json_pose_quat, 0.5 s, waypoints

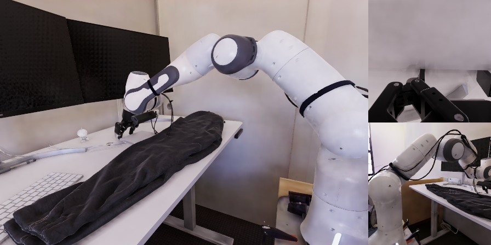R 842 -92 9, 42 -3 -91, 4 100 -2, 70. Camera 148 534 297, 47 -85 -25, -88 -47 -4
{"arm": {"position": [0.842, -0.092, 0.009], "rotation": [0.217, 0.016, 0.976, -0.012], "gripper": 0.070}}

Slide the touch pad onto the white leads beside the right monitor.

{"arm": {"position": [0.829, -0.089, 0.010], "rotation": [0.217, 0.016, 0.976, -0.006], "gripper": 0.071}}
